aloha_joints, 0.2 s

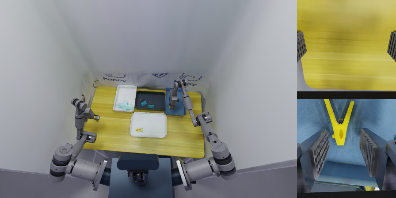R joints -45 90 93 -72 18 113 104, 537 -227 41, -1 0 -100, -100 -9 1, 34. L joints 42 93 -99 -107 -23 150 -28, 376 422 117, -2 -2 -100, -4 -100 2, 81. Camera -81 -48 1289, 49 2 -87, 0 -100 -2
[0.740, 1.623, -1.720, -1.872, -0.402, 2.615, -0.489, 1.00, -0.781, 1.575, 1.622, -1.255, 0.312, 1.965, 1.817, 0.43]

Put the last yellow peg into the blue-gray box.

[0.740, 1.623, -1.720, -1.872, -0.402, 2.615, -0.489, 1.00, -0.745, 1.578, 1.629, -1.352, 0.327, 2.087, 1.864, 0.46]
